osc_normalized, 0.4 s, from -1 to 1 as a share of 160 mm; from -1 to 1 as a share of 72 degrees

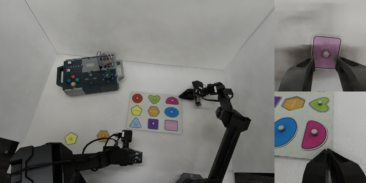R 501 -272 16, -7 85 -52, 100 8 -1, 0. L 135 14 53, 15 -2 -99, -1 -100 2, 31. Camera 61 -32 934, 44 3 -90, 9 -100 1

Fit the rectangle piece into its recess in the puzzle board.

[0.000, 0.000, 0.000, 0.000, 0.000, 0.000, 1.00, -0.003, -0.044, -0.122, 0.001, -0.002, 0.002, 0.06]
